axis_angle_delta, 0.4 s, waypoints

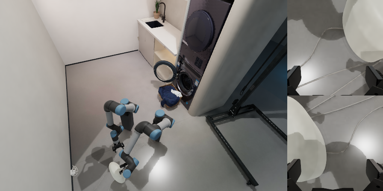R -672 -78 356, 27 30 -92, 73 -68 0, 85. L -512 90 349, -28 -30 -91, -73 68 0, 85. Camera -968 -424 2073, 62 25 -74, 38 -93 0

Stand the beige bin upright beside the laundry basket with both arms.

right position: -8.3 0.8 -7.5; rotation: -0.01 -0.02 1.00 17.7; gripper: 8.5
left position: -12.9 7.9 -6.8; rotation: 0.00 0.00 1.00 17.3; gripper: 8.5
